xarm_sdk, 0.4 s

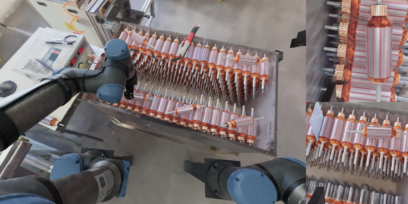R 373 -375 484, 51 -2 -86, -3 -100 1, 88. L 377 145 128, 0 0 -100, 100 -8 0, 72. Camera 82 -8 793, 34 7 -94, 8 -100 -4
right.set_servo_cartesian([372.8, -375.0, 483.8, 179.7, -30.6, -1.5])
right.set_gripper_position(850)
left.set_servo_cartesian([376.7, 144.7, 127.9, -179.9, -0.2, 85.2])
left.set_gripper_position(695)

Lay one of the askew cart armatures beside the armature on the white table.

left.set_servo_cartesian([391.2, 121.0, 73.5, -179.7, 0.3, 85.8])
left.set_gripper_position(699)
